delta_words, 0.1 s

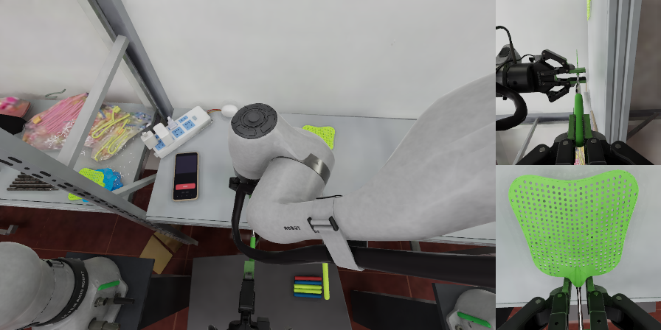R 4 613 203, 1 100 0, 100 -1 -7, 21. L -14 607 15, 7 0 100, 0 100 1, 12. Camera 659, -3 90 43, 100 3 0

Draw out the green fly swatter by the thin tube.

R left 1 near 24 tipaway 0 close 1 L up 1 tipaway 0 close 12
